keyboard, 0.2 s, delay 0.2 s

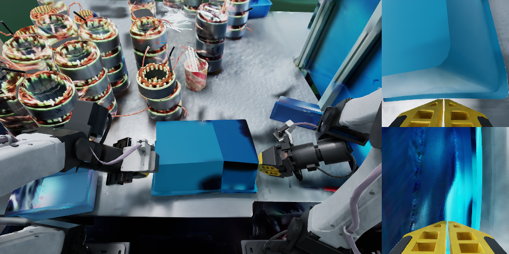R 183 507 290, -83 56 9, 54 83 -17, 0. L -103 504 278, 64 74 22, 0 28 -96, 0. Camera 569, 1 77 63, 100 -1 0

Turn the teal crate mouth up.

R> r1
